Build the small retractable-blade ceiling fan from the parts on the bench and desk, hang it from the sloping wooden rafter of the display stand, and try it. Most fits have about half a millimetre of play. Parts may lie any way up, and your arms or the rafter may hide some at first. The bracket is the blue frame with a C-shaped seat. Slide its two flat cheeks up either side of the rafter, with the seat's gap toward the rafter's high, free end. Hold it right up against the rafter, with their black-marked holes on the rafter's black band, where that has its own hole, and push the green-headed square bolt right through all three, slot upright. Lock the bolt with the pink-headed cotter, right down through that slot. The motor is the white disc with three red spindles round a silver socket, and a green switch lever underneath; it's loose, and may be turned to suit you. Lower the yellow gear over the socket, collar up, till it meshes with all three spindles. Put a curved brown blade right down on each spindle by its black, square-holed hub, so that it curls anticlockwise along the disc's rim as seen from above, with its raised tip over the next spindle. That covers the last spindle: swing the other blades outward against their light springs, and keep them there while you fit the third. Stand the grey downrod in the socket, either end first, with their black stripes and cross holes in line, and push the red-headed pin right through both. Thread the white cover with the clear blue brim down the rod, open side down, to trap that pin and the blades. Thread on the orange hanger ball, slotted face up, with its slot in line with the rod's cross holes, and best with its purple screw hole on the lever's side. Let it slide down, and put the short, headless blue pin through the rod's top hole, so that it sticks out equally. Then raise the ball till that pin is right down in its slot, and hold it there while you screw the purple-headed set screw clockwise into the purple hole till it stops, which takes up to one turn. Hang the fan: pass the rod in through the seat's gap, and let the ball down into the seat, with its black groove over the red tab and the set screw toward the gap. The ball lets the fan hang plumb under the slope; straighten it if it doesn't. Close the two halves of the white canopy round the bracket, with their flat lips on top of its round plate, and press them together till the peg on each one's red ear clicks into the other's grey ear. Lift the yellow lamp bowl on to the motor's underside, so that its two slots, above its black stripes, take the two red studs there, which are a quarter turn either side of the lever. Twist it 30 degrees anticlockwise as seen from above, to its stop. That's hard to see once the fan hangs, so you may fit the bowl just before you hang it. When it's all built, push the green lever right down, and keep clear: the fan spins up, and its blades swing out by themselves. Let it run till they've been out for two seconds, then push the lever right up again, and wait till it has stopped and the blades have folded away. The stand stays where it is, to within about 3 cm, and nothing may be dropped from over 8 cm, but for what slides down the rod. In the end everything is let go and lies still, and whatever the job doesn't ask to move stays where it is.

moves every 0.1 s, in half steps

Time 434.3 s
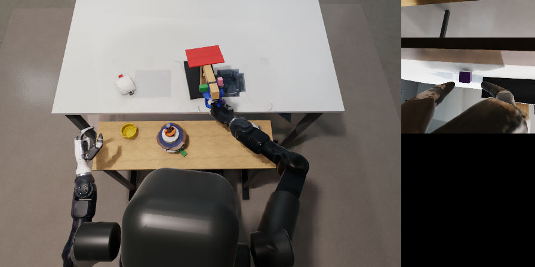C568 R524766394522551583402511519035e578721310 L400736350561478576421483559031e395752240

L500498504
L500498504
hold
hold
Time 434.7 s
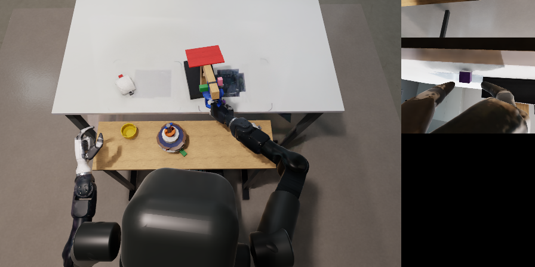C568 R524766394522551583402511519035e578721310 L400736350561477576421483559031e395753240

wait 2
R504510504
R507516510
R504514508
R500508508
